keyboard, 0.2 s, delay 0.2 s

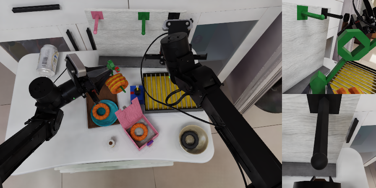R 98 565 384, 1 59 81, 100 0 -2, 16. L -101 579 313, 83 -1 55, 55 -16 -82, 18. Camera 761, 0 93 38, 100 0 0

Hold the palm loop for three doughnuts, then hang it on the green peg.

R> a1 w8 x16 L> x18
